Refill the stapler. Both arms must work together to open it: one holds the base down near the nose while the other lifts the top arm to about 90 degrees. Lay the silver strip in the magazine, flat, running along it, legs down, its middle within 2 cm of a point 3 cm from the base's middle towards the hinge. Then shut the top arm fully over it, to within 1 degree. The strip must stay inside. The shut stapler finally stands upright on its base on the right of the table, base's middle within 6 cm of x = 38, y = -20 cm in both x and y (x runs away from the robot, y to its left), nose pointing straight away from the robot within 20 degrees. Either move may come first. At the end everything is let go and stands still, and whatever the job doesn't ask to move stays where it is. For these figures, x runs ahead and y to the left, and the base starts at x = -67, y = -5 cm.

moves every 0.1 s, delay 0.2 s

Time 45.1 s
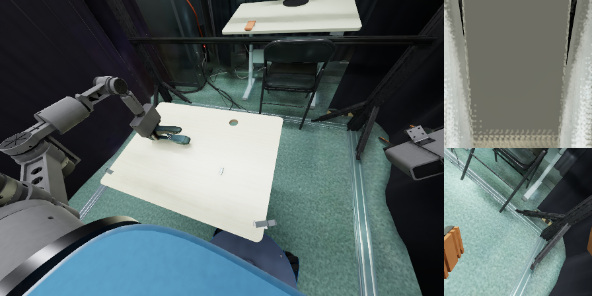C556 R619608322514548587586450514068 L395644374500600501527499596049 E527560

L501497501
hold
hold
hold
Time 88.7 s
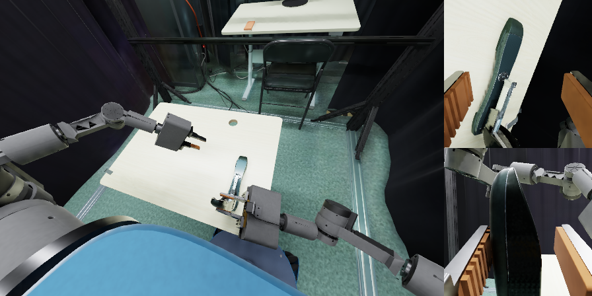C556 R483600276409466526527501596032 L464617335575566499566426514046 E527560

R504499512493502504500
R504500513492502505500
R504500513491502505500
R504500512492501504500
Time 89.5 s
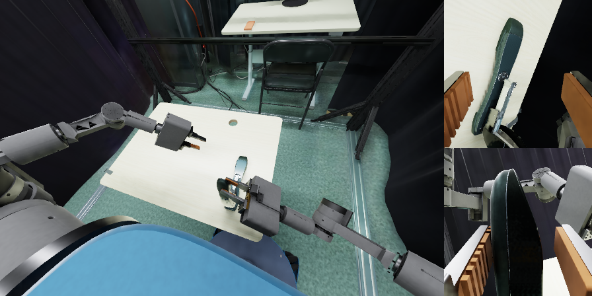C556 R487599287416462538529527592032 L464617335575566499566426514046 E527560

R504503512492502504500
R504503513491502504500
R504503513491502504500
R504503511493502504500
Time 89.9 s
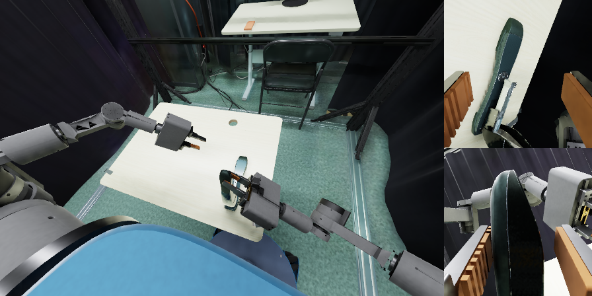C556 R488600293419462545530540587032 L464617335575566499566426514046 E527560

R504504512493502504500
R504505512491502504500
R504506513491503504500
R504505511492502503500
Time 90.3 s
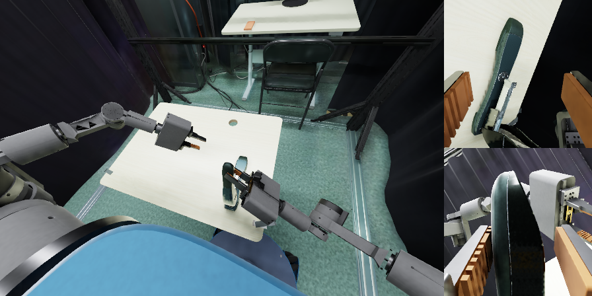C556 R490601298423463552530551581032 L464617335575566499566426514046 E527560

R504505511492502504500
R504507512492503504500
R504508512491502504500
R503506511492502503500
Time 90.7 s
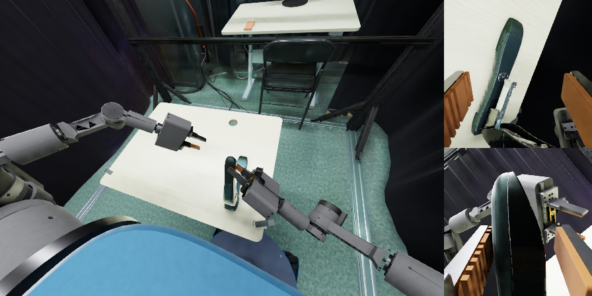C556 R492603303427466559529562572032 L464617335575566499566426514046 E527560

R503507510492502503500
R504508511491502504500
R504509511491503504500
R503508510492503503500
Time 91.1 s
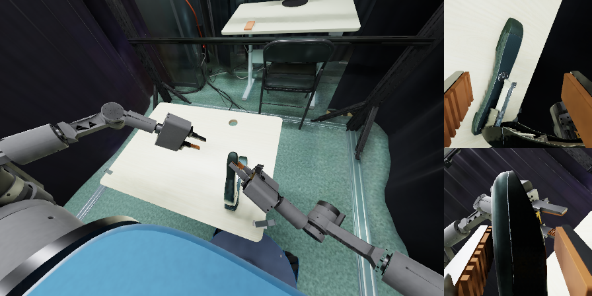C556 R493606307430469565528571564032 L464617335575566499566426514046 E527560

R503508509492502503500
R503510510491502503500
R503510511491503503500
R503509509492502503500
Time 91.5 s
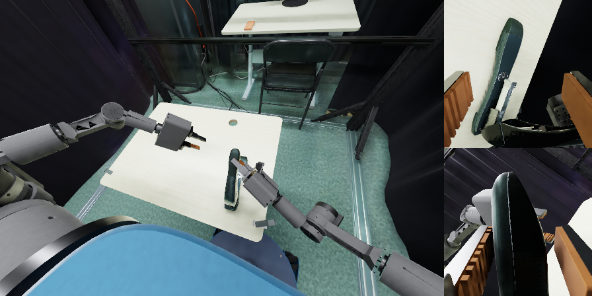C556 R495610312435475572526581552032 L464617335575566499566426514046 E527560

R503510508492502503500
R503511509491503503500
R503511509491502503500
R502510507492502503500
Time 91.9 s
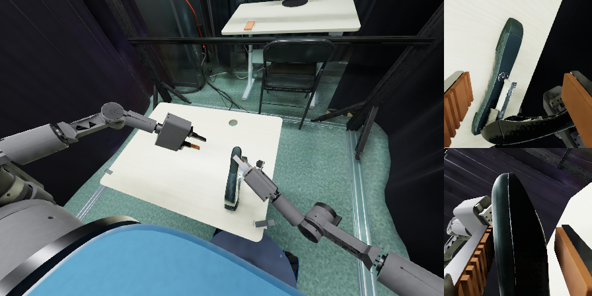C556 R496613316438481576525587542032 L464617335575566499566426514046 E527560

R502510507492502503500
R502512507491502503500
R503512507491503502500
R502511507491503502500
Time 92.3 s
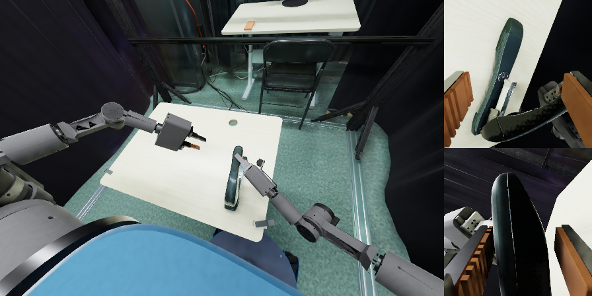C556 R497618320441489580521594528032 L464617335575566499566426514046 E527560

R502512506491502503500
R502512506491502503500
R502512506491502502500
R501512505492502502500
